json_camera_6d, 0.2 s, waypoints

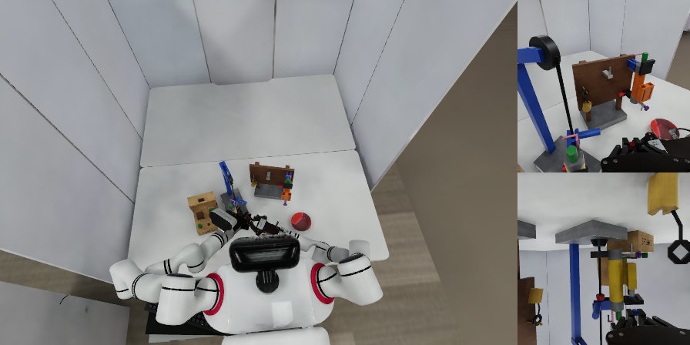R -40 207 1235, -91 -36 21, -42 79 -45, 9. L -47 178 1185, 49 -32 81, 82 48 -30, 10. Camera 1326, -2 -50 -87
{"right": {"position": [-0.040, 0.207, 1.235], "rotation": [0.005, 0.495, 0.869, -0.417, 0.791, -0.448], "gripper": 0.009}, "left": {"position": [-0.047, 0.178, 1.185], "rotation": [0.297, -0.816, -0.495, 0.822, 0.482, -0.302], "gripper": 0.010}}

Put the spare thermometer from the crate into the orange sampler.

{"right": {"position": [-0.040, 0.207, 1.235], "rotation": [0.007, 0.496, 0.868, -0.416, 0.791, -0.448], "gripper": 0.000}, "left": {"position": [-0.047, 0.178, 1.185], "rotation": [0.297, -0.817, -0.495, 0.822, 0.482, -0.302], "gripper": 0.000}}
